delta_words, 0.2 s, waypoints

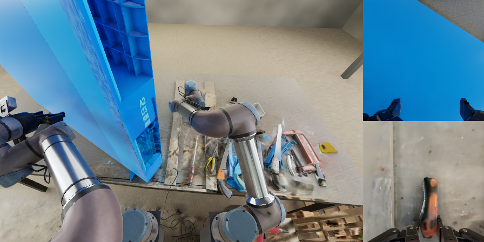R 76 969 824, 1 100 0, 100 -1 -8, 28. L -542 526 449, 2 56 83, -100 0 3, 87. Camera 990, 2 78 62, 100 -2 0

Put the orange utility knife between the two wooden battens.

R down 8 close 28 L open 1
